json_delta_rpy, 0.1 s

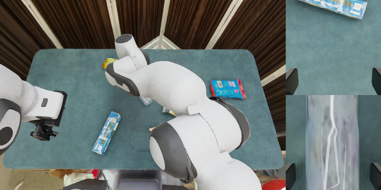R 598 23 28, -17 -13 -98, -65 76 1, 85. L 323 258 305, -2 0 -100, -100 0 2, 85. Camera 220 -35 847, 37 2 -93, 7 -100 1

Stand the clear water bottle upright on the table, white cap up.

{"right": {"position": {"x": -0.3, "y": 0.0, "z": 0.3}, "rotation": {"roll": 0.0, "pitch": 0.0, "yaw": -0.3}, "grip": 0.95}}
